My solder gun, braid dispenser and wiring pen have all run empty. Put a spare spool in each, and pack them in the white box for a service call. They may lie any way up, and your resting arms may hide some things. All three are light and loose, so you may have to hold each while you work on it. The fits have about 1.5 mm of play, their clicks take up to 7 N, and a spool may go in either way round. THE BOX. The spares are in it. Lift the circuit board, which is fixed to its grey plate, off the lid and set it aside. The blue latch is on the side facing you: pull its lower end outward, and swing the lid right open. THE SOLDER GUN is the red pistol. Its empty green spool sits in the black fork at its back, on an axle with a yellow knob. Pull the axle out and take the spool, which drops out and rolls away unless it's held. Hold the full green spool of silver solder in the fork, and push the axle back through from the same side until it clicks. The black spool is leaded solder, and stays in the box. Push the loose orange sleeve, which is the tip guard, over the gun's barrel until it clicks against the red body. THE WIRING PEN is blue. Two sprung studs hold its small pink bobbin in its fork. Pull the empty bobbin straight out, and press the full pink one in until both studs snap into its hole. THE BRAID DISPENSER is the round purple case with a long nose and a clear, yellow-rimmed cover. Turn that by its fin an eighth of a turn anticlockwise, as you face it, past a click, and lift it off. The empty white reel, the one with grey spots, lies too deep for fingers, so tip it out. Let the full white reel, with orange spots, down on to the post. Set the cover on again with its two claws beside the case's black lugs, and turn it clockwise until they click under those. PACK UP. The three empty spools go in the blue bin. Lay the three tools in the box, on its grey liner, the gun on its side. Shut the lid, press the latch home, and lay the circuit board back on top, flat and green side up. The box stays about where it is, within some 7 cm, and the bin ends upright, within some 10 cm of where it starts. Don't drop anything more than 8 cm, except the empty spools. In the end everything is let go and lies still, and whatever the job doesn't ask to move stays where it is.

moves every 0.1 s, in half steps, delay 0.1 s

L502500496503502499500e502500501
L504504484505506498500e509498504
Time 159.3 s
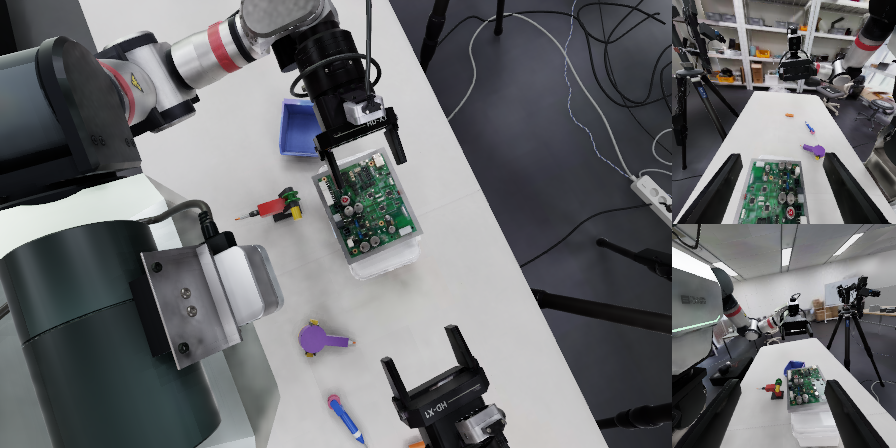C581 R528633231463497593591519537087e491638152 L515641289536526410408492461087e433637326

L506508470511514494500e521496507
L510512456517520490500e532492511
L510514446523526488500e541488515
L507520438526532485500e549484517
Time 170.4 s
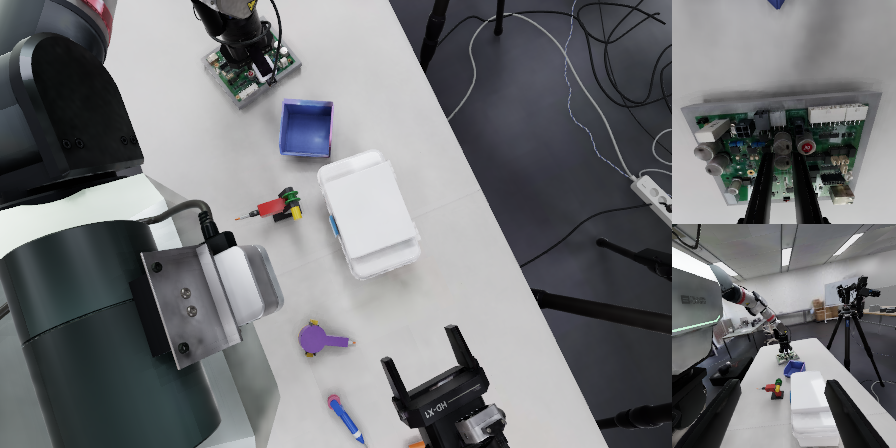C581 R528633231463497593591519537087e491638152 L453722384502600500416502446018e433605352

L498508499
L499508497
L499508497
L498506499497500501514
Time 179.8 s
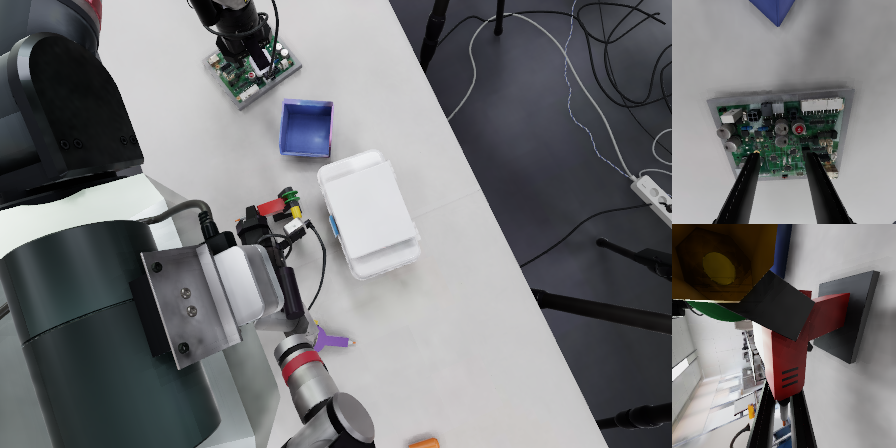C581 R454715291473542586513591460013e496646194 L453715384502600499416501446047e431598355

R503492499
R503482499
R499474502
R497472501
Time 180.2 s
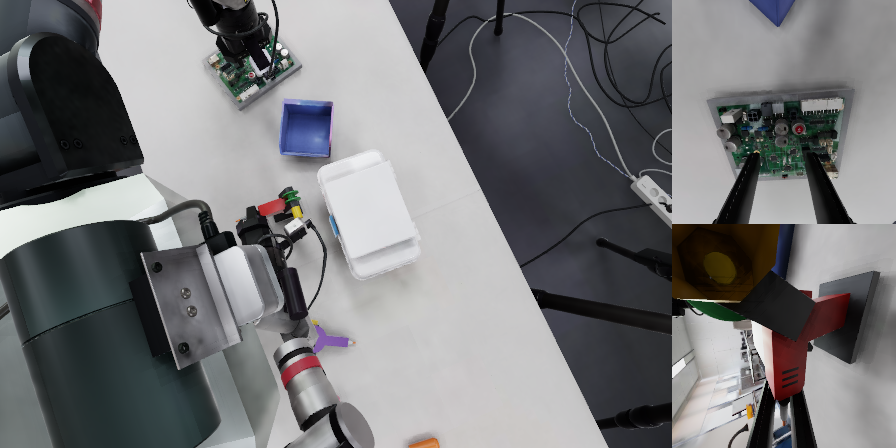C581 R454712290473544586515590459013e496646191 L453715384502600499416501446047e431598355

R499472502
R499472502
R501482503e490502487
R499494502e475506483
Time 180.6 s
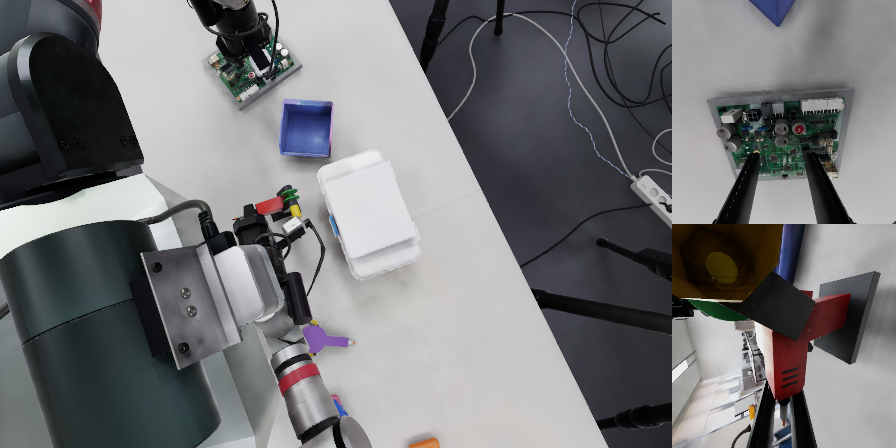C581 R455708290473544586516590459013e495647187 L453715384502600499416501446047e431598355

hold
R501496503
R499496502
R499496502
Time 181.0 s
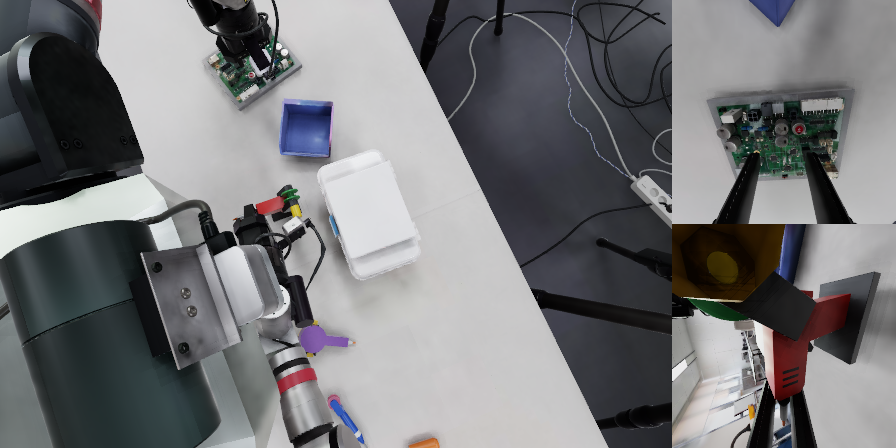C581 R454708290473544586513590459013e493647186 L453715384502600499416501446047e431598355

hold
hold
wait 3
R497498501503498499490e496500498
R491492501504492495490e498500499
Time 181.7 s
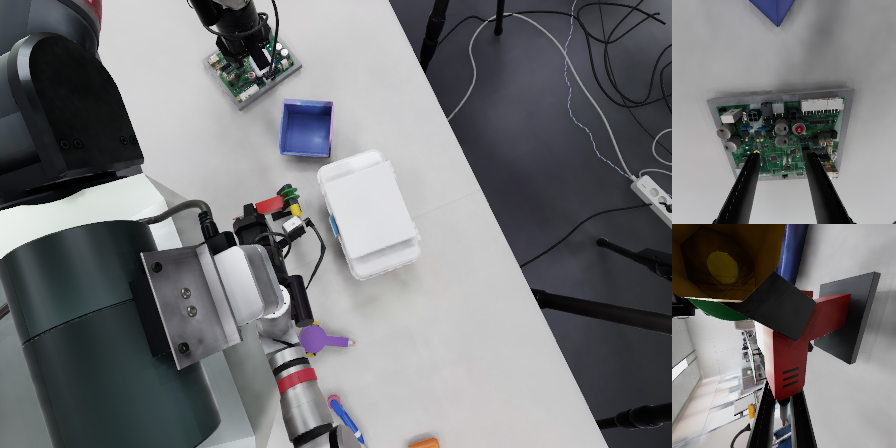C581 R454707290472542586514591460013e493647186 L453715384502600499416501446047e431598355

R482488501507484488490e504500502
R471480501513476486490e507498505
R464478498515468480490e510498507
R457478493517462475490e516496509
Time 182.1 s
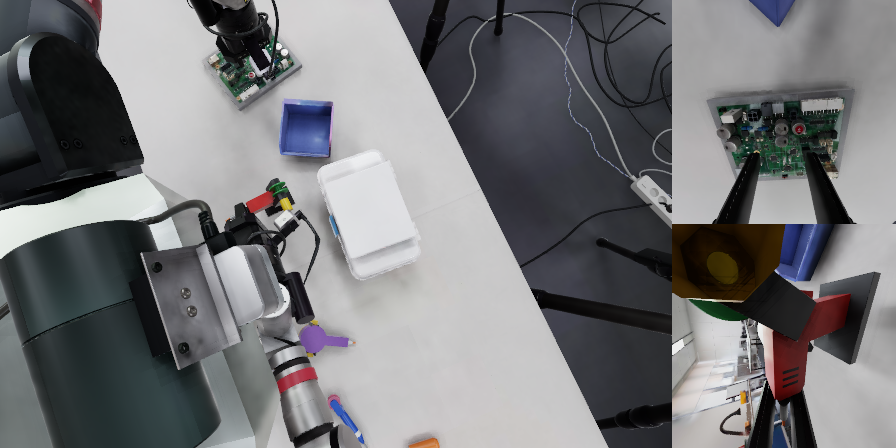C581 R449704290463540584530591471013e494647186 L453715384502600499416501446047e431598355

R454480485520456467490e512496507
R452486475522452464490e513496505
R452494469521448461490e519494510
R455504462521444457490e522492514
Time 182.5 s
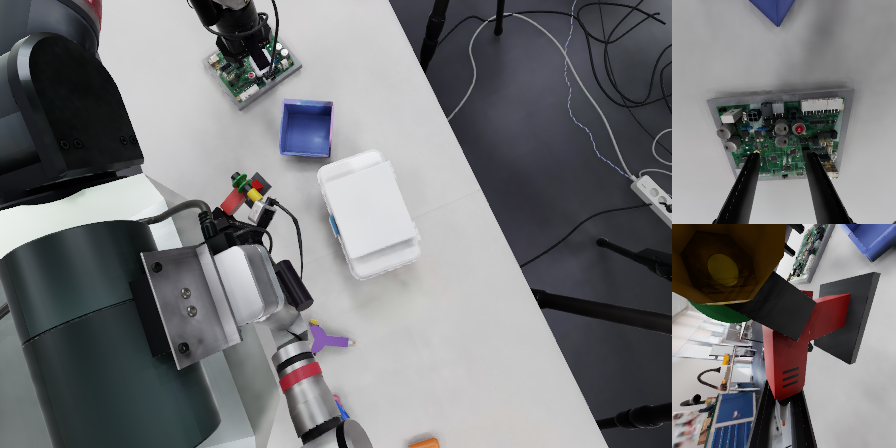C581 R439701287447538575555583497013e497646188 L453715384502600499416501446047e431598355

R465514455520442452490e522492514
R478524449519442449490e523492512
R494536448521442446490e525490513
R511544448520444441490e524490515
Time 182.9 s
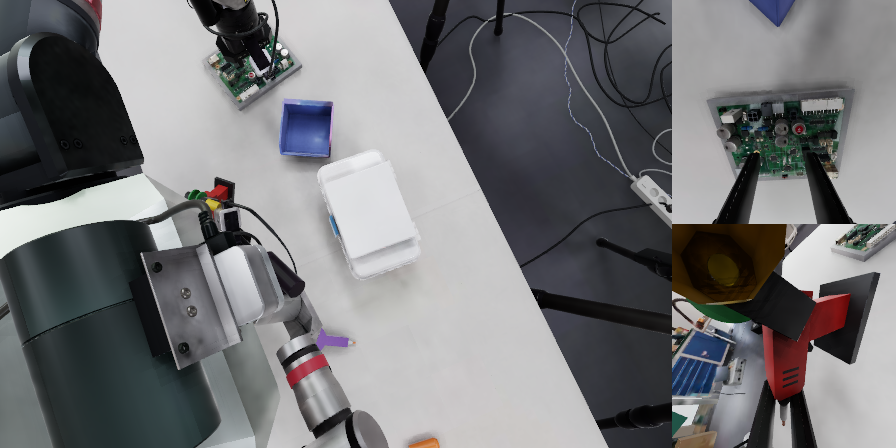C581 R432704277433550556573557537013e501645191 L453715384502600499416501446047e431598355

R527550451518446438490e524490515
R543550460518448438490e522490514
R561548469516450437490e522488516
R576544480516456437490e522488514
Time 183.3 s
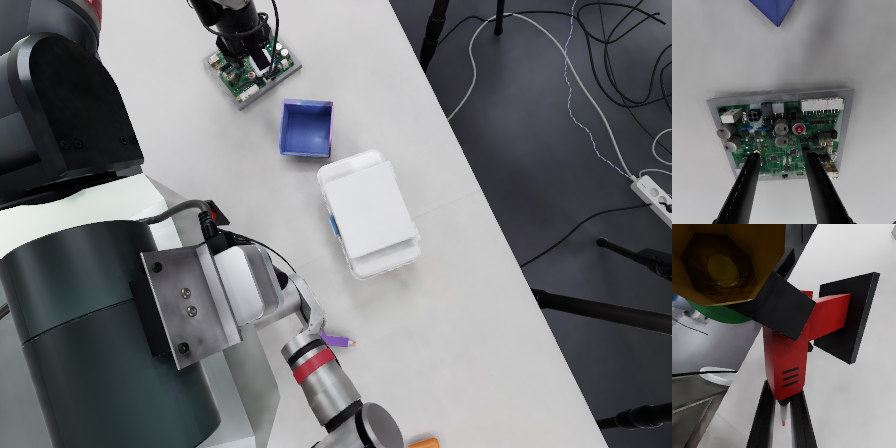C581 R440715266444575536564512576013e506642194 L453715384502600499416501446047e431598355

R584536492518460438490e521488513
R589528501517466440490e521488513
R591516510515470443490e519488512
R591506517514474445490e517490511
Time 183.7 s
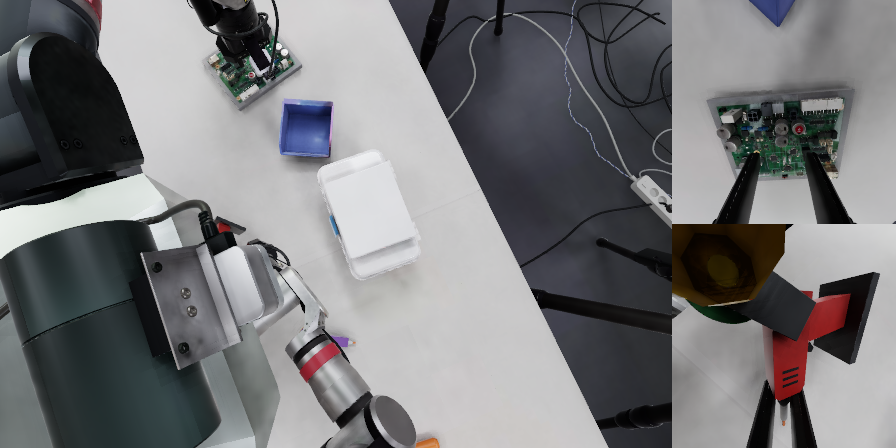C581 R457721265470590533537479590013e510640196 L453715384502600499416501446047e431598355

R584498522515480450490e515490511
R575492523513484458490e514490508
R566488524513486464490e512492507
R556488522512490471490e508494506
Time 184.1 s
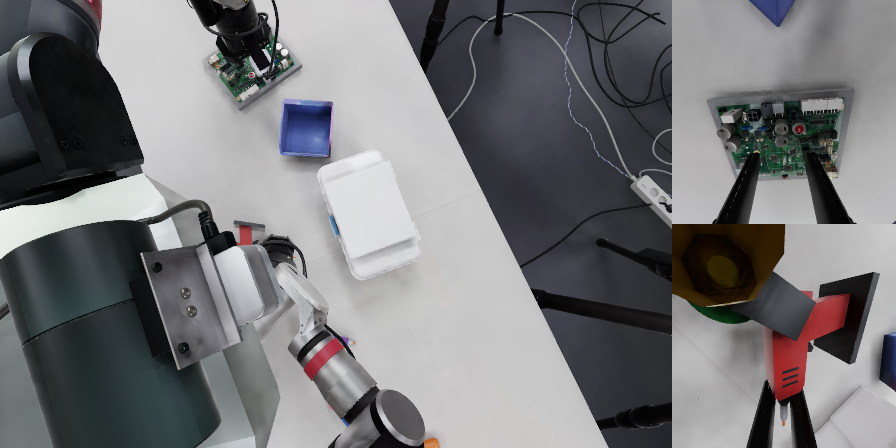C581 R471720268493592538514463592013e513638198 L453715384502600499416501446047e431598355

R542490518509494478490e507496505
R527492514505498487490e503498503
R513494510505502493490e501498503
R508496508503504497490
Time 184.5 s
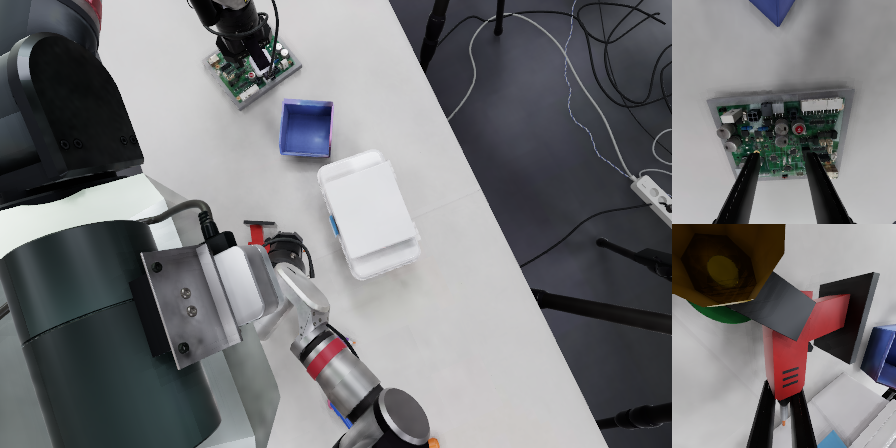C581 R476719270501591541506459591013e514637199 L453715384502600499416501446047e431598355

R506496507
R508496508
R508496508
R505498504
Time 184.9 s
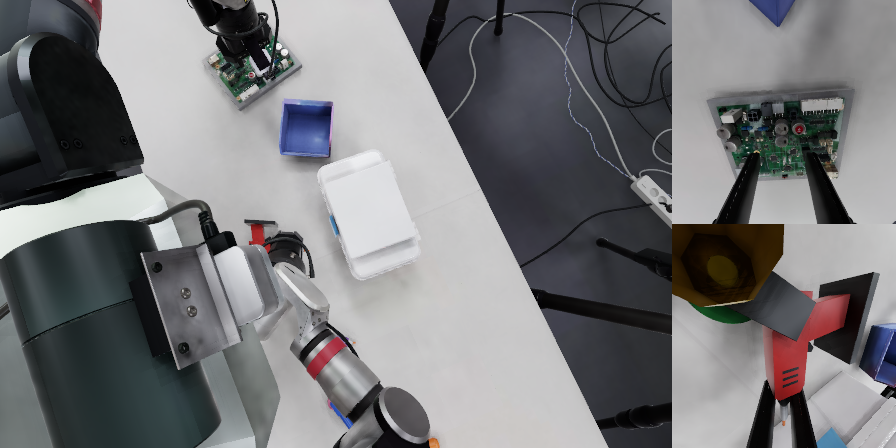C581 R476719270501591542507458591013e514637199 L453715384502600499416501446047e431598355

R503500503
hold
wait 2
R500508500
R500516500
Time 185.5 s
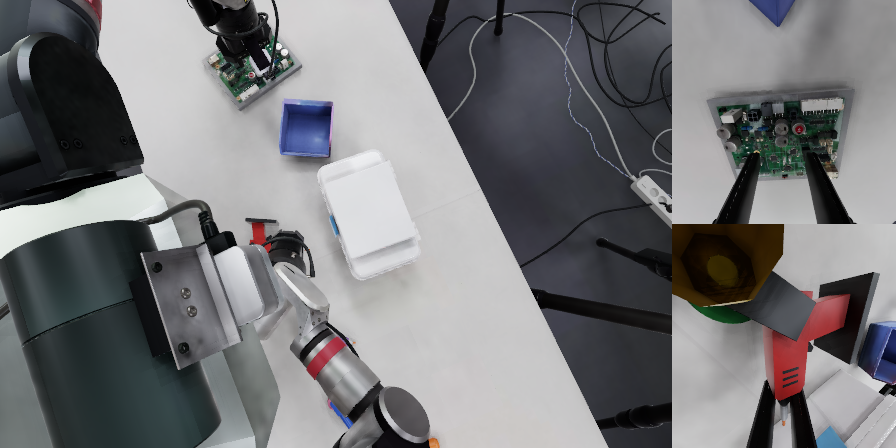C581 R477719271502591542507458590013e514637199 L453715384502600499416501446047e431598355

R496520498
R497520497
R497520497e480514485
R497520497499500502490e478516484
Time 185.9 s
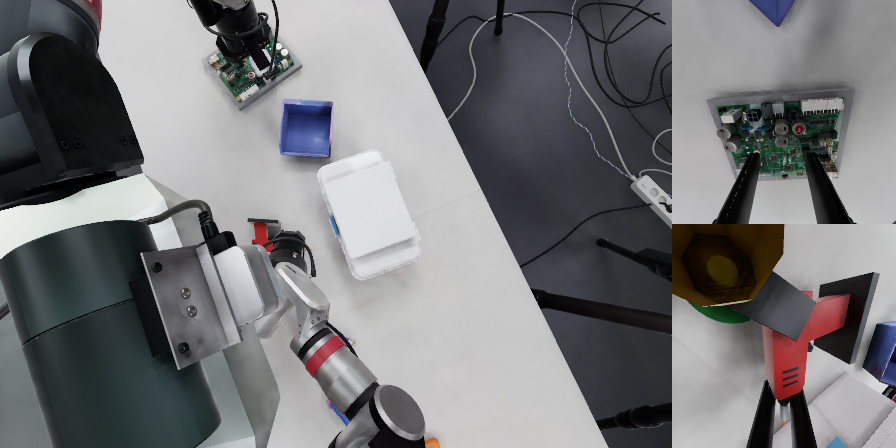C581 R477722271502591542507458590013e512638199 L453715384502600499416501446047e431598355

R494516498
R498510499
R496508500
R496508498
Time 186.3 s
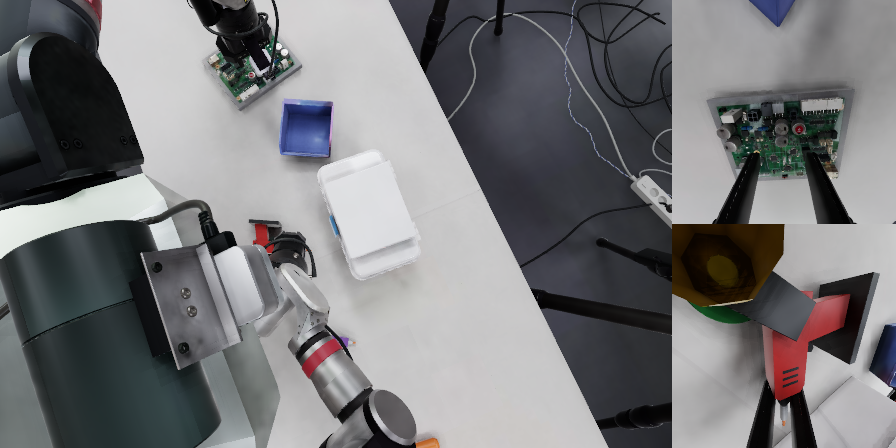C581 R477725271502591542508458590013e510640198 L453715384502600499416501446047e431598355

R497506497499500502514
R500504496499500502514
R500504496500500500511e492506492
R500504496e492506492
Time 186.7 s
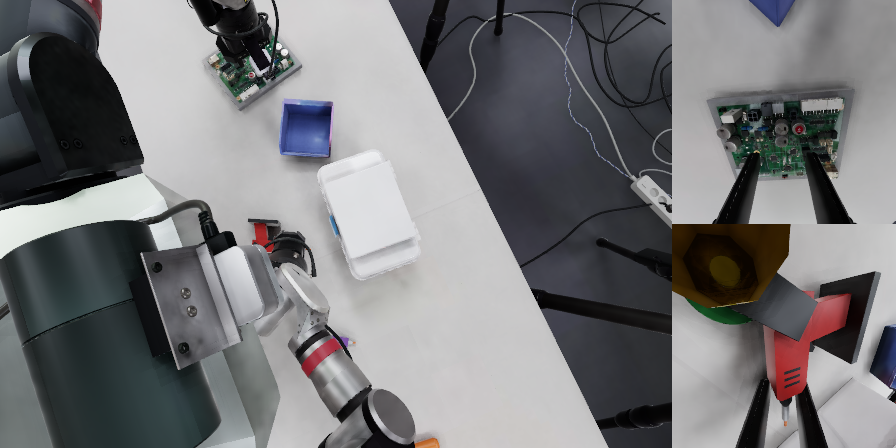C581 R477725271501590543507457590025e509640198 L453715384502600499416501446047e431598355

R498504495
R502502496
hold
R502492496
R502482496
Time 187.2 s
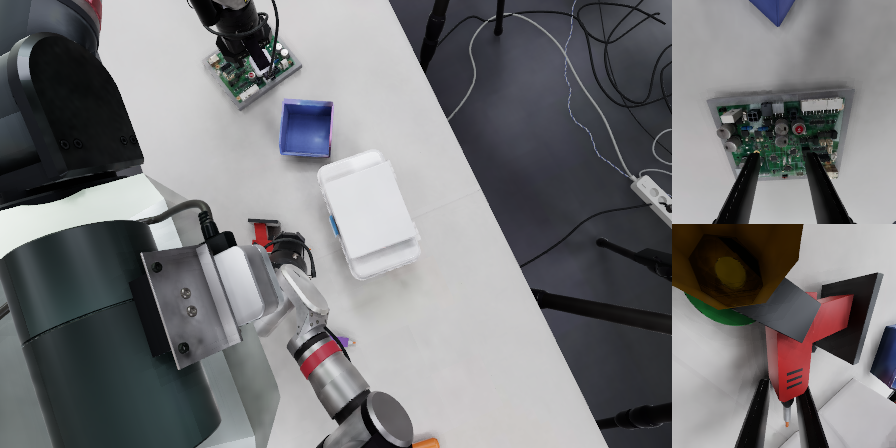C581 R477725270501591542508458590025e509640197 L453715384502600499416501446047e431598355

R498474499
R500472500
R498476499500500500523
R500480500500500500523
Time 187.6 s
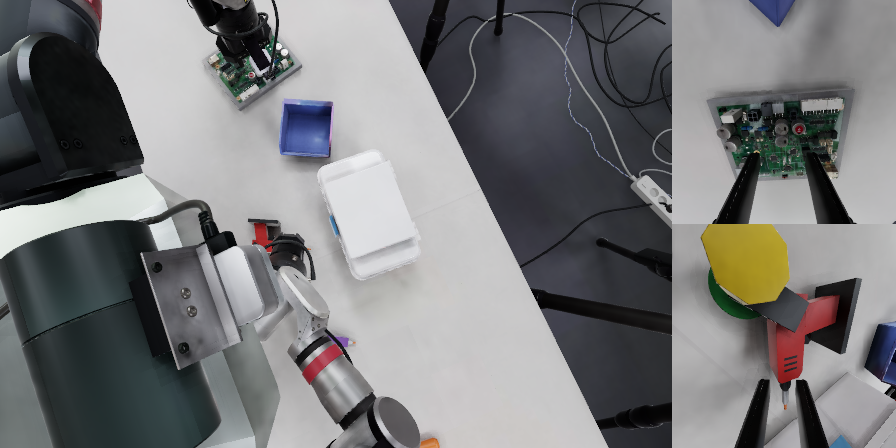C581 R476721269501591542508458591036e511640195 L453715384502600499416501446047e431598355

R500482500500500500512
R500482500
R499488502
R501494503
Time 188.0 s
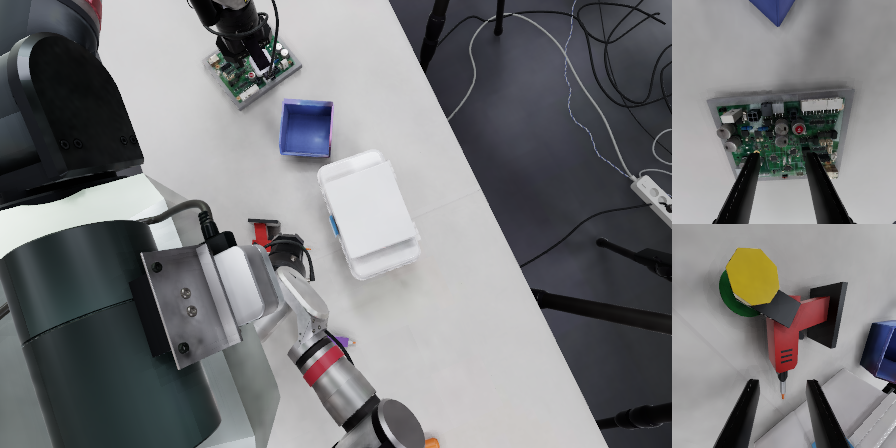C581 R476718269501591541508459591047e512639195 L453715384502600499416502446047e431598355

hold
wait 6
R508498486e509496489
R531492448494502498500e527486462
R556484404489504495500e547472431
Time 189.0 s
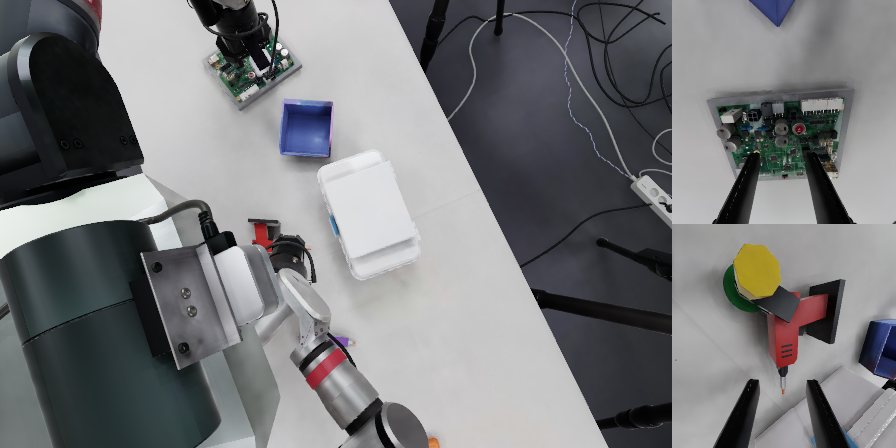C581 R479717264502591540508460591047e516637190 L453715384502600499416502446047e431598355

R567472378485506494500e554458412
R562460374485506494500e550450408
R547458394488506497500e538450421
R529470432492504499500e524466449
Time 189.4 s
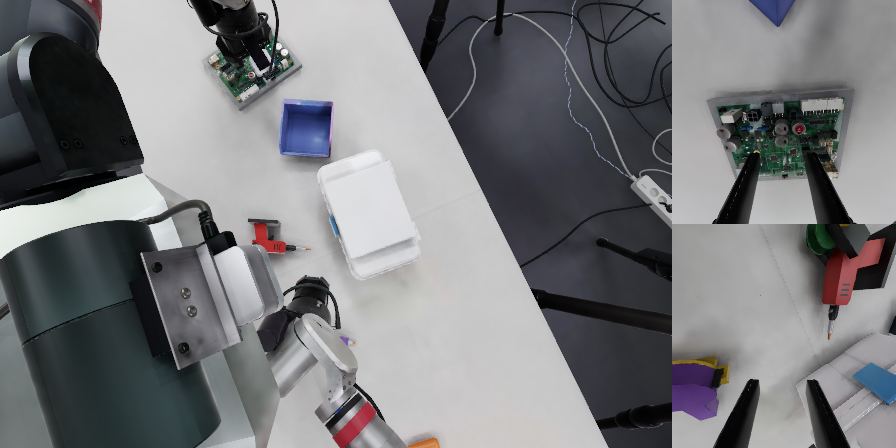C581 R492709240508595531511469594047e524630176 L453715384502600499416502446047e431598355

R509486473e508486482
R500498496
hold
hold
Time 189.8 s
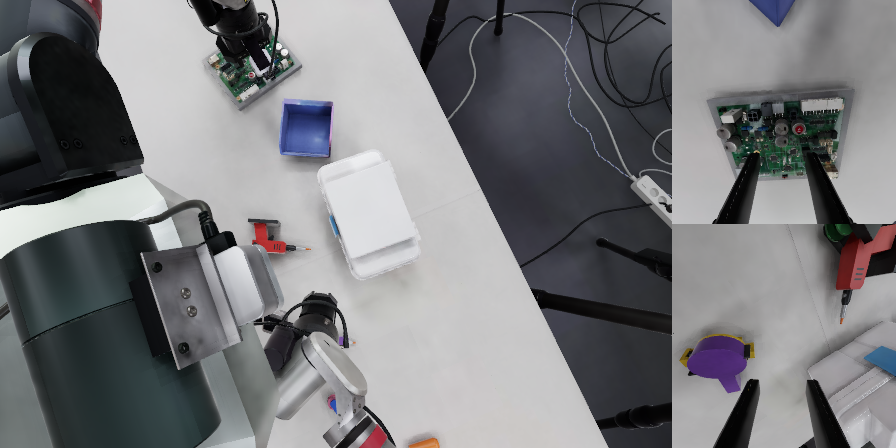C581 R494708236508595529511470595047e526627171 L453715384502600499416502446047e431598355

hold
R507516479489502495500e496506505
R523544430462508486500e487518510
R531556391444510483500e479526515
R522540407453508487500e481520509
R508514460481504494500e490510504
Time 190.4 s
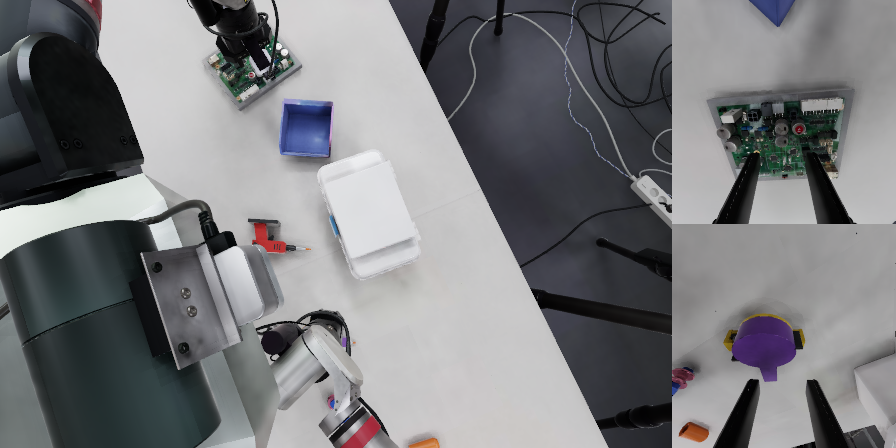C581 R500717219519598498515499599047e524629173 L453715384502600499416502446047e431598355

R498502495
R496500500
hold
hold
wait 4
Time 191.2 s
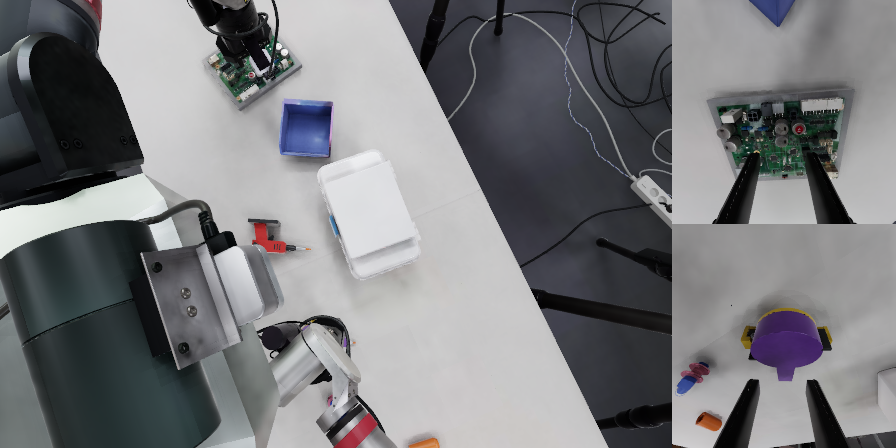C581 R499717218520598497515500599047e523630174 L453715384502600499416502446047e431597355

L499500497e500498500
L498496488499504497500e497488503
L498490475500506496500e491476505
L494484463498506495500e486464507
L489480450497506492500e484456506
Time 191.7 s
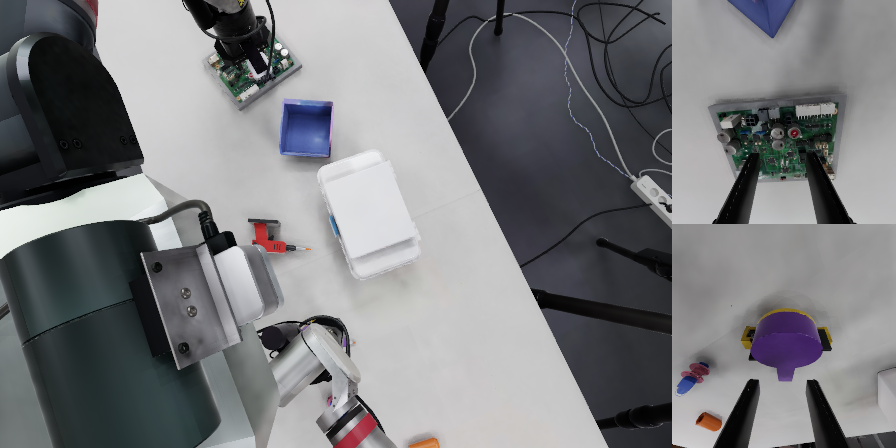C581 R499717218520598497515500599047e523630174 L452713379505600499414504449047e430593356

L483476438495502491500e482450506
L477470427493500491500e481448505
L475466426493498491500e480448502
L474466428492496492500e480452500
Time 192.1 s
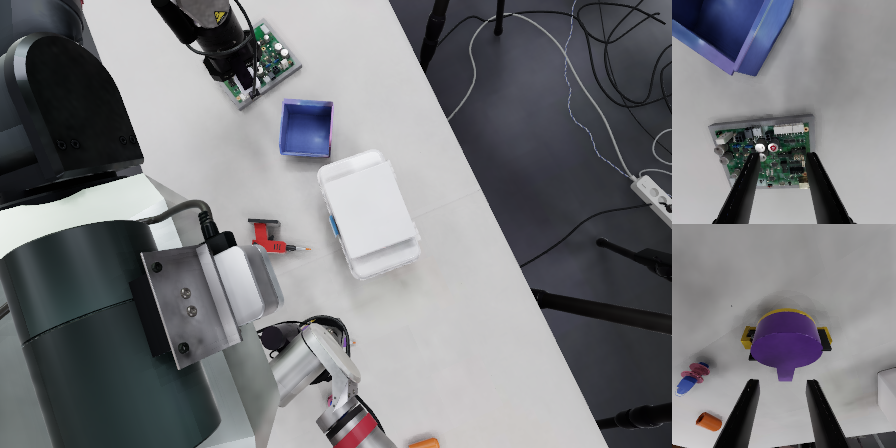C581 R499717218520598497515500599047e523630174 L449707365512599495414508449047e426583356

L477468436492494492500e484460497
L482474451493494495500e488468497
L485484470496496498500e494480498
L497492488e498492499
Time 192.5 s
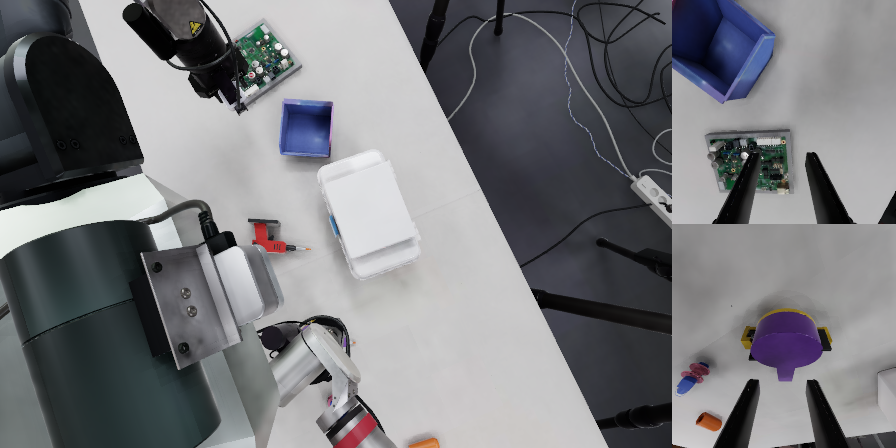C581 R499717218520598497515500599047e523630174 L445702355516598491416509446047e423577356

L501498498
hold
hold
hold
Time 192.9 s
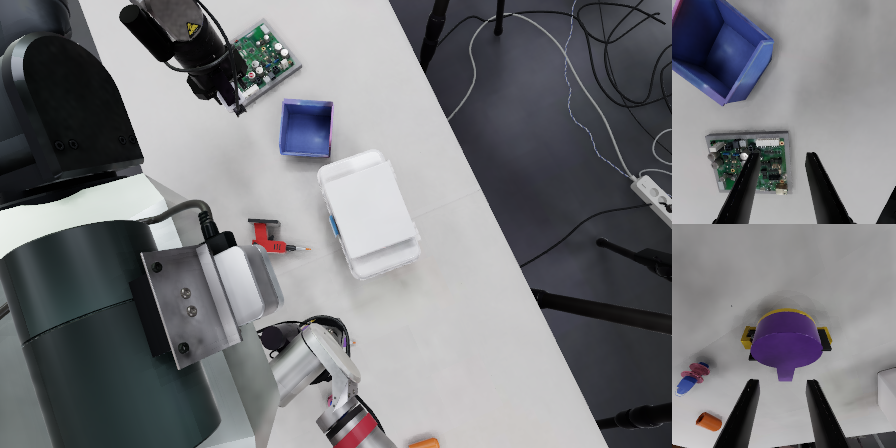C581 R499717218520598497515500599047e523630174 L445701355517598491416509446047e423576356

L504506484499498497500e502506501
L525524446494498489500e504528502
L550540391485496479500e502556501
L562544348479490472500e496578494
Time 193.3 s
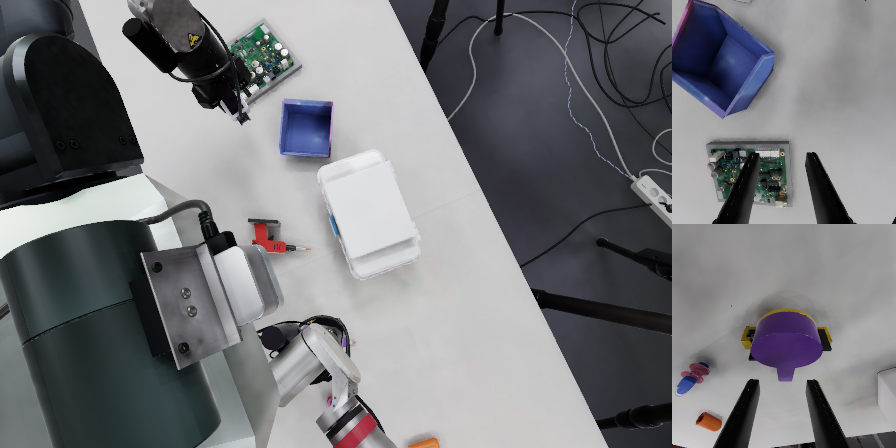C581 R499717218520598497515500599047e523630174 L451706344526596488418515444047e423582356

L565534326477482466500e488592486
L563518325476472468500e479596478
L556500343479466472500e472592469
L546488376483464478500e467578464
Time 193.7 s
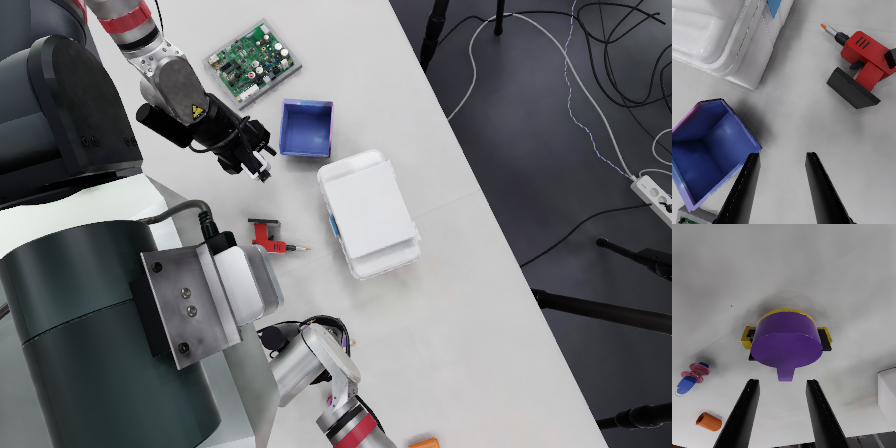C581 R499717218520598497515500599047e523630174 L465710311550584482435524428048e420599352

L531484411487468486500e470560468
L518488451492478492500e479534478
L506494481497492497500e491514490
L500498496
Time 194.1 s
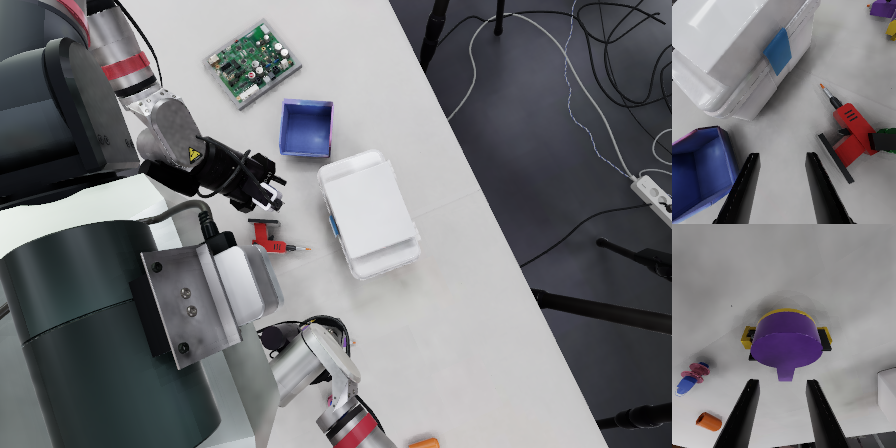C581 R499717218520598497515500599047e523630174 L470707299559579485448523418048e416608348

hold
hold
hold
L505502493498496499500e500508496
L523504482495486496500e498528484
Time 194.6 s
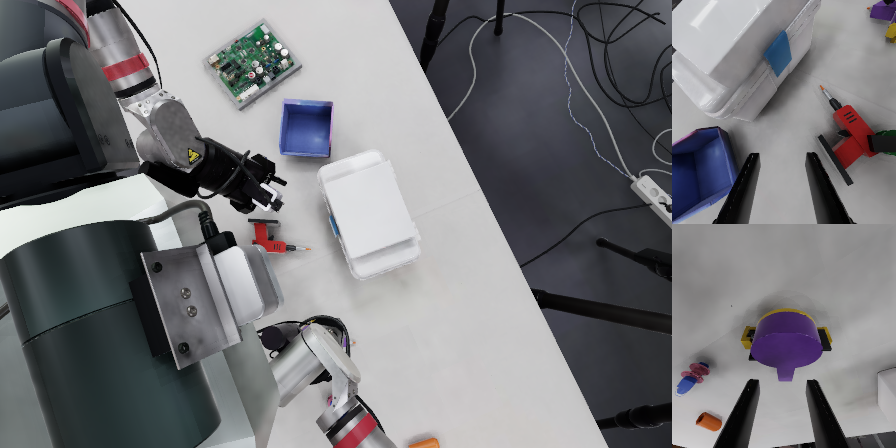C581 R499717218520598497515500599047e523630174 L470707298559579486449523417048e416610347

L545508465491474492500e496552468
L562508452486462487500e493572449
L568506446484452487500e492584431
L566504446481444488500e492586416
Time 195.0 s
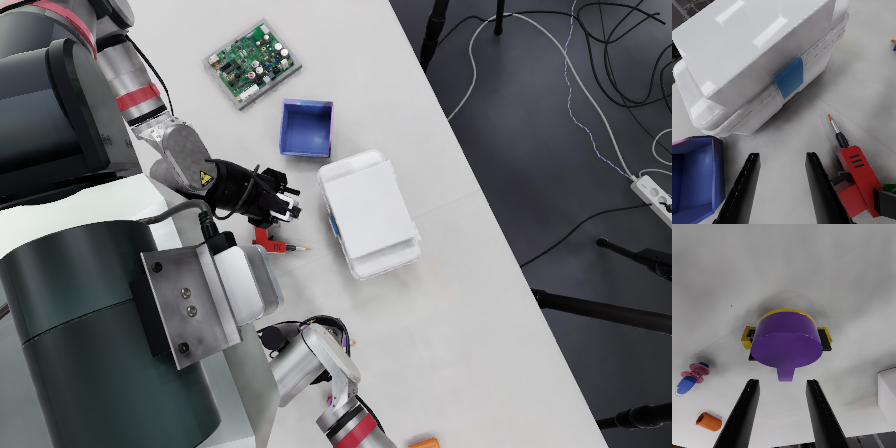C581 R499717218520598497515500599047e523630174 L482709290568573496474519405048e415623337

L560502450481440490500e492582405
L550500454481440494500e495570400
L538498462482442497500e496558401
L526500470483448499500e499544410
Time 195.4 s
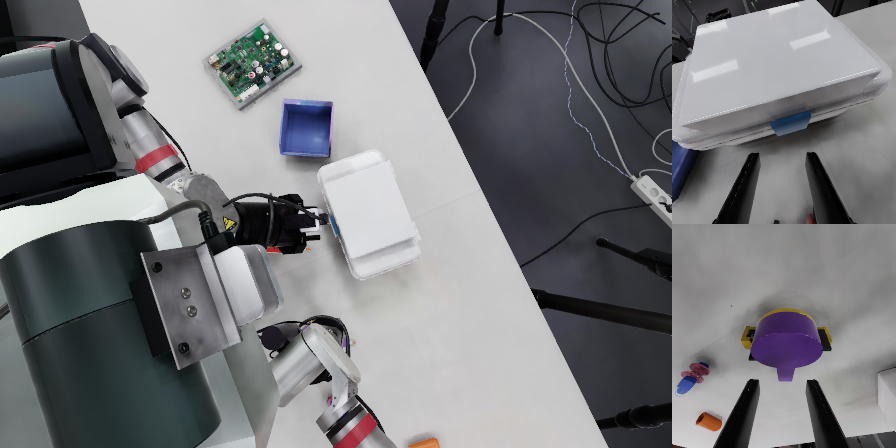C581 R499717218520598497515500599047e523630174 L493709281569570517518506402048e413637319

L514500478487460501500e501528431
L508500486491476501500e501516457
L502502494497490501500e501506483
hold
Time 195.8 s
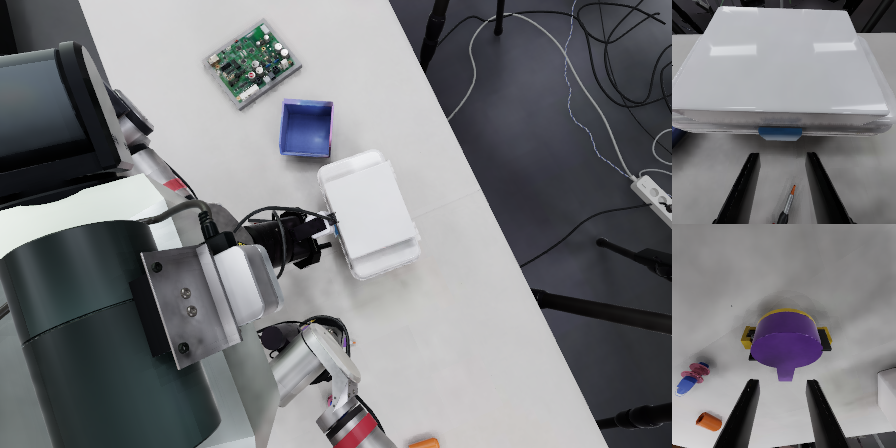C581 R499717218520598497515500599047e523630174 L495709278565572526537500407048e413642308

hold
hold
hold
L506504502498504499511
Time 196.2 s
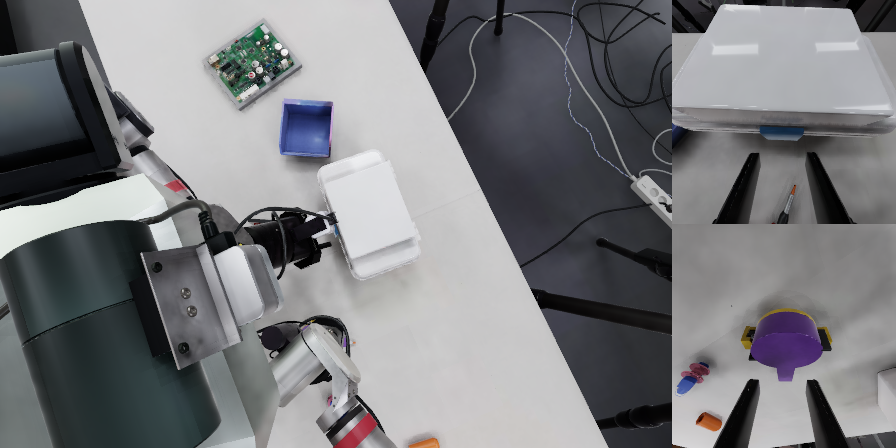C581 R499717218520598497515500599047e523630174 L494709278564572526537501407048e414642308

L508508506500506500511
L509510510502506501506
L511510509500506500500
L513512510
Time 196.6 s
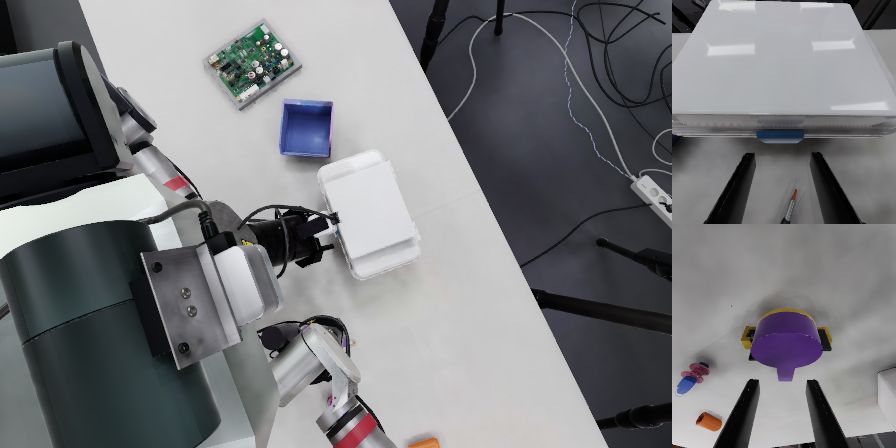C581 R499717218520598497515500599047e523630174 L496711279565572523533500406058e415642309

L516516509
L518516508
L517514505
L511508505
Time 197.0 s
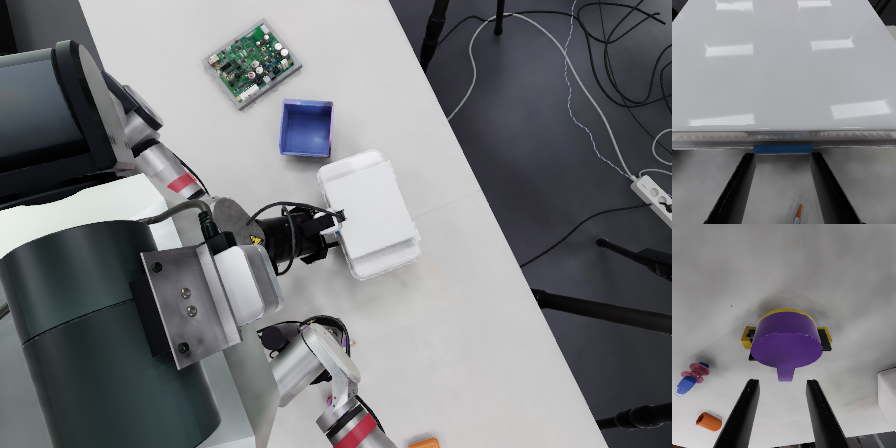C581 R499717218520598497515500599047e523630174 L499714280565572523533500406058e417642310

L507506503
L507506503
L506504500500500500460
L504500500500500500460
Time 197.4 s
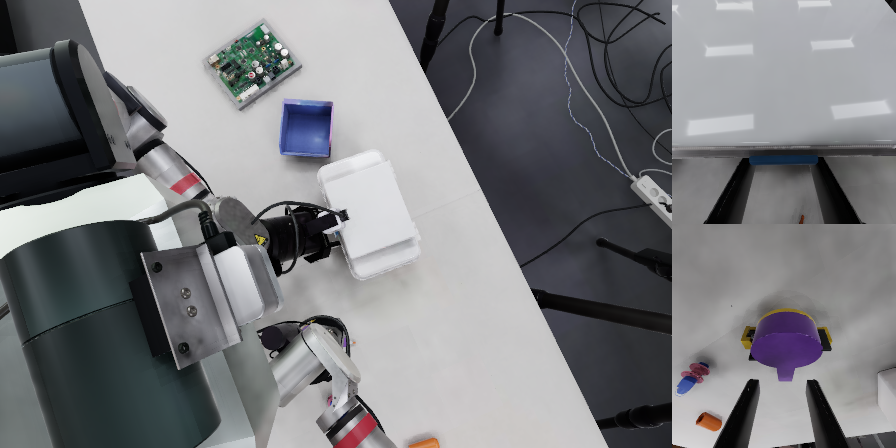C581 R499717218520598497515500599047e523630174 L500715281565572523533500406051e418643310

L502500501500500500460
L502500501500500500460
L502500501500500500460
L502500501500500500460
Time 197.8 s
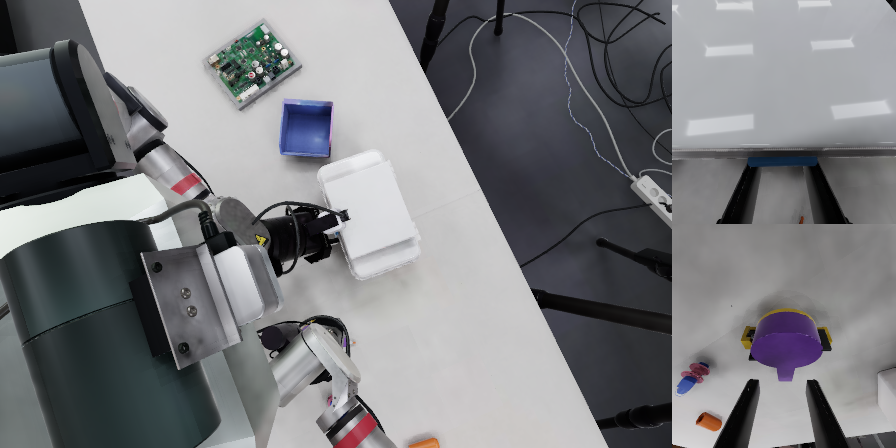C581 R499717218520598497515500599047e523630174 L500715281565572523533500406043e419643310

L498498499495500513490
L492496499490500528490
L488496497489500532490
L490496498489500532490
L490494498489500532490
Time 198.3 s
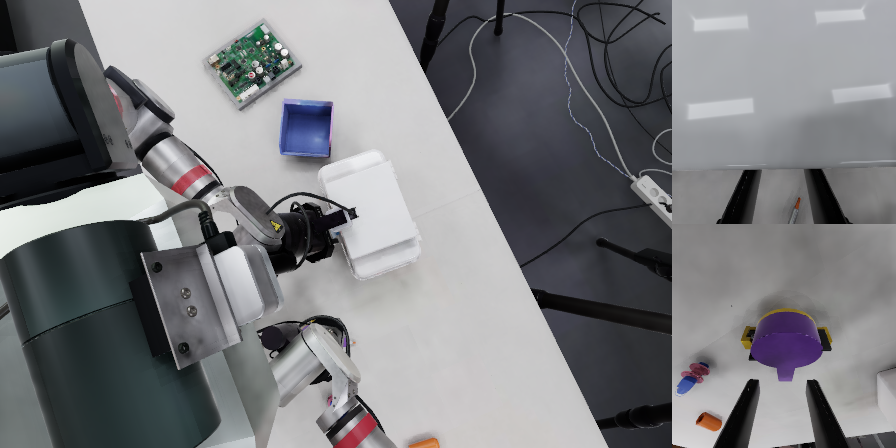C581 R499717218520598497515500599047e523630174 L498715280547587517533500405043e423643313

L490492498489500532490
L490492498489500532490
L490492498489500532490
L496488500494500519490
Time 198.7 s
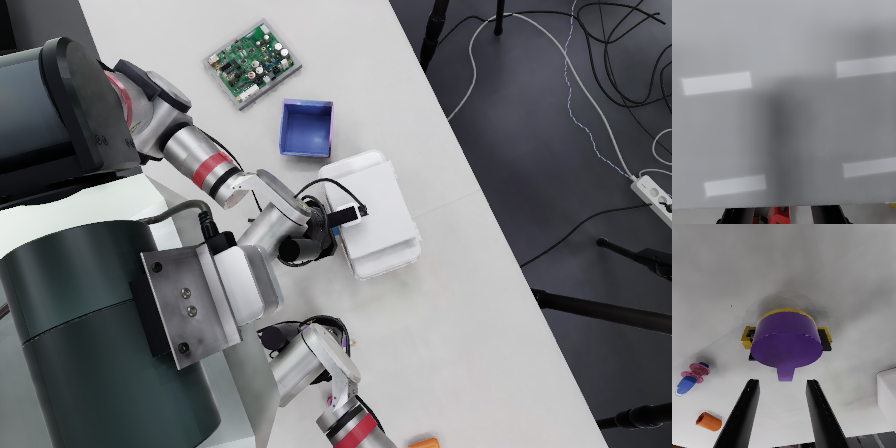C581 R499717218520598497515500599047e523630174 L495713279524597508532500405043e430643315

L501482503
L501480503
L501480503
L499488502
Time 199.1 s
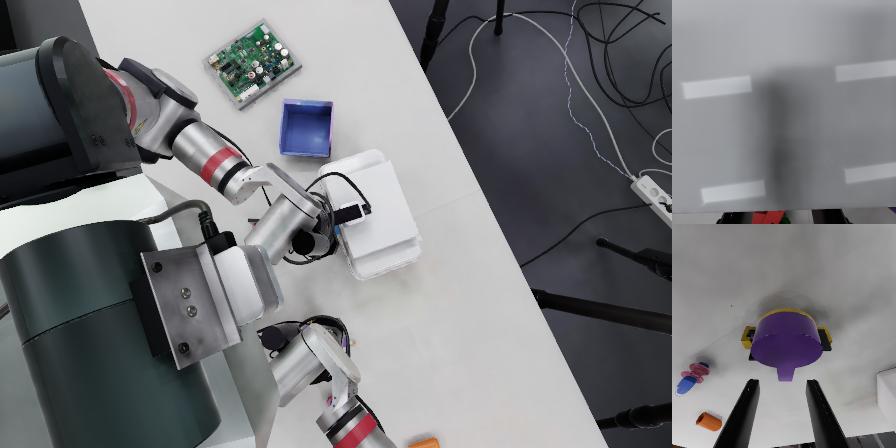C581 R499717218520598497515500599047e523630174 L495710279522597508533500405043e432642315

hold
hold
hold
L499490502499500502509
L501478503
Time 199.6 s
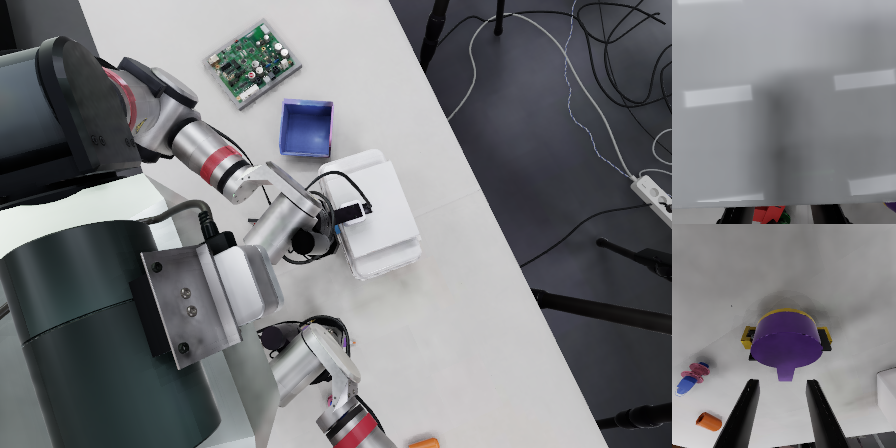C581 R499717218520598497515500599047e523630174 L495708279522597507532500405043e432642316

L506472502499500502500
L507470503
L507470503499498502500
L507470503
